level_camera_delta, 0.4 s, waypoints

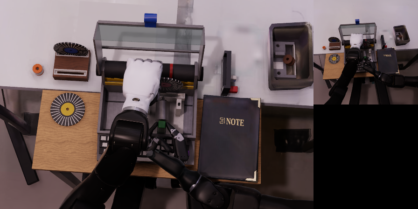R 13 1159 294, -5 25 97, -100 -9 -2, 18, tips -28 94 160, -33 136 174, -34 100 113, -51 109 108, -69 116 101. L 3 1099 390, 25 94 22, 10 -26 96, 3, tips -11 118 149, -9 153 144, 8 124 97, 22 122 94, 44 125 93. Camera 1267, 0 96 28, 100 0 0

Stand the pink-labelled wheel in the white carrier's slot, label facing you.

R500500500500500500482t500500500i500500500m500500500 L502511501498496513497t500500500i500500500
